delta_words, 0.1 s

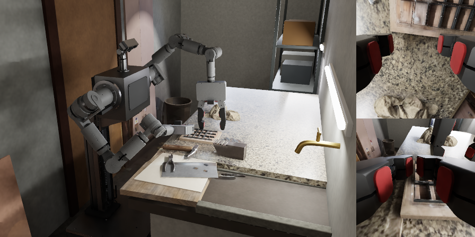R 54 750 1897, 33 30 90, 94 -9 -32, 17. L 211 763 1944, 5 100 -1, -96 5 26, 106. Camera 798, 0 34 94, 100 0 0

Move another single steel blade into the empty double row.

R tipaway 0 open 11 L left 2 down 4 away 4 tipaway 1 cw 1 close 1
